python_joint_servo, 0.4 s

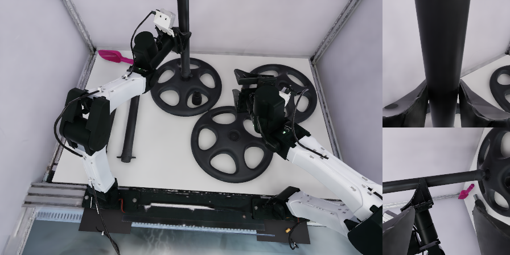R joints 37 64 48 0 30 95, 342 -119 284, 97 10 -23, -22 -9 -97, 75. L joints -20 110 79 41 14 -3, 540 70 310, 82 -54 19, -55 -83 0, 37. Camera -107 9 825, 46 2 -89, 6 -100 0
right.servo_j([0.642, 1.123, 0.837, 0.004, 0.518, 1.653])
right.gripper.move(0.075)
left.servo_j([-0.352, 1.912, 1.383, 0.715, 0.238, -0.048])
left.gripper.move(0.037)

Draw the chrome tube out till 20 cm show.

right.gripper.move(0.076)
left.servo_j([-0.351, 1.926, 1.361, 0.748, 0.240, -0.041])
left.gripper.move(0.000)
